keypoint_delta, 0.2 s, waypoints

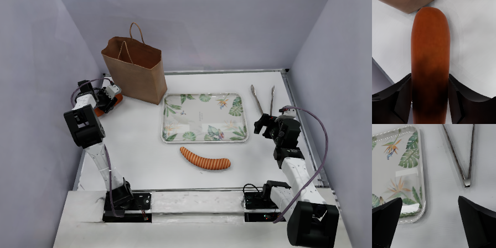R 345 826 470, -2 41 91, 97 22 -8, 83. L -448 940 676, 24 75 62, 69 31 -65, 46. Camera 969, -2 87 50, 100 2 0

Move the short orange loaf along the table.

R500500500 L499499501492495509513504491
